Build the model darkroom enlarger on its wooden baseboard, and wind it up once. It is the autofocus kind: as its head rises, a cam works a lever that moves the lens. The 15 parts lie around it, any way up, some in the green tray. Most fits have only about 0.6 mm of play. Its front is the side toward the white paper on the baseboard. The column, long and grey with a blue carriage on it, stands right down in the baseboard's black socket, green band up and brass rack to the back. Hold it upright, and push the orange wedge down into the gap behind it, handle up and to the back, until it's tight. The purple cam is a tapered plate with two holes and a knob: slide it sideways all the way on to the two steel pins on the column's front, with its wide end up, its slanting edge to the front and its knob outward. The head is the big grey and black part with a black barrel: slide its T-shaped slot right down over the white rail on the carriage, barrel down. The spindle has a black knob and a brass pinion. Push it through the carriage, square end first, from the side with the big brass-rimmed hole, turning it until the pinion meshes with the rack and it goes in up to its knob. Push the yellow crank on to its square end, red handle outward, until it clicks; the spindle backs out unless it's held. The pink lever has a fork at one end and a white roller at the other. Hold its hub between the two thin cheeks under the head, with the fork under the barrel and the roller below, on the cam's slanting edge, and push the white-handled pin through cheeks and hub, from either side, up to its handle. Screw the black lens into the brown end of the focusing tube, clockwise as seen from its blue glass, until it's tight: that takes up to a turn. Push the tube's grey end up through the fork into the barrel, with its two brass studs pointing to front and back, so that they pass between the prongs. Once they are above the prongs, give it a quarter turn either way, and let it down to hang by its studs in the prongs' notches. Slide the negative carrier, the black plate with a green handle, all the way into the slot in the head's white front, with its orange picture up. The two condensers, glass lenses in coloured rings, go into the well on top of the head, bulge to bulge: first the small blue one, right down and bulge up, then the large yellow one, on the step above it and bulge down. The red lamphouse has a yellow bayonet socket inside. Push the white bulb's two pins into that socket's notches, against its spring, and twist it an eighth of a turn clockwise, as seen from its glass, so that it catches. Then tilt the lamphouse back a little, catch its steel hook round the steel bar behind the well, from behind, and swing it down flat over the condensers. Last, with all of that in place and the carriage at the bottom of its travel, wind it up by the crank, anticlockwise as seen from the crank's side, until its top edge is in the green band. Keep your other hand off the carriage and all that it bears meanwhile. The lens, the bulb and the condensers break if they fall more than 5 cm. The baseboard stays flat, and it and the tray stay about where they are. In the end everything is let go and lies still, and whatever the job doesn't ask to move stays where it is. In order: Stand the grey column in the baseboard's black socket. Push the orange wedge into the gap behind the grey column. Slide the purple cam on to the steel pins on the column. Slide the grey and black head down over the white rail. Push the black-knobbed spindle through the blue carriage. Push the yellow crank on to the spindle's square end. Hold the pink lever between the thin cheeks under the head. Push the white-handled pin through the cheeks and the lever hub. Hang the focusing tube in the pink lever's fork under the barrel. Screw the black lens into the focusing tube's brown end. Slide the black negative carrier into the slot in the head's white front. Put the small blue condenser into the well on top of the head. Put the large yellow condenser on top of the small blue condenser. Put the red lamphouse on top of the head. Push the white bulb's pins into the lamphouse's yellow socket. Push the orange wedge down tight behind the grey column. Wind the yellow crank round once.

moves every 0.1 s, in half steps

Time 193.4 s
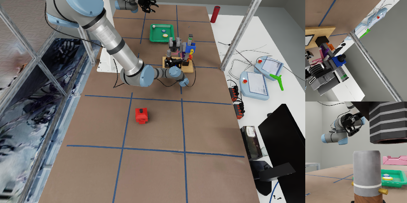C555 R535730530466502594594498534037 L509664610579514440555442560048

R520496500
R522494500
R524494499
R526494499
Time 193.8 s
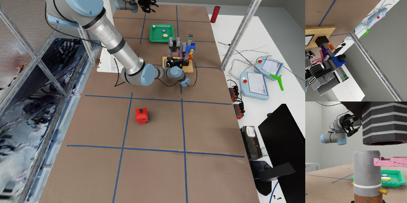C555 R537730530466502594594498534037 L509664610579514440555442560048

R526494499
R528494499
R526492499
R526492499
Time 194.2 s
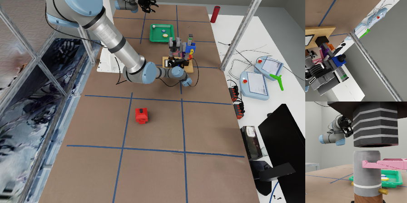C555 R540729530466502594594498534037 L509664610579514440555442560048

R522494500
R518496500
R512496501
R506498499
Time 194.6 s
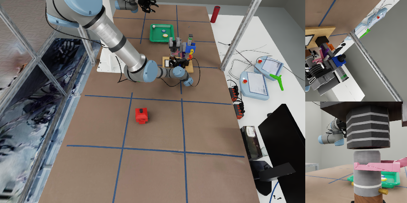C555 R543728529466502594594498534037 L509664610579514440555442560048

R504496500
R502496500
R500492500
R500488500
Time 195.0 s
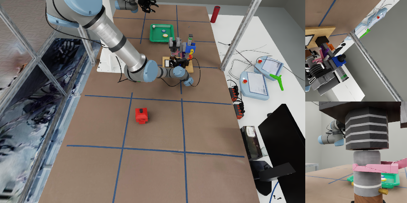C555 R543728530466502594594498534037 L509664610579514440555442560048

R500486500
R500488498
R500488498
R500490498
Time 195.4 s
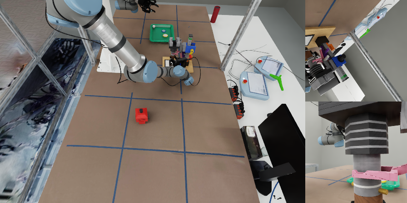C555 R543726530466502594594498534037 L509664610579514440555442560048

R500494498
R500496498
hold
hold
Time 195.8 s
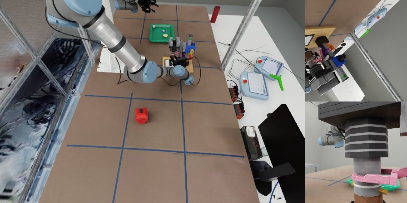C555 R543725530466502594594498534037 L509664610579514440555442560048

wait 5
R498498500
R498494500
R498482500
R498472500
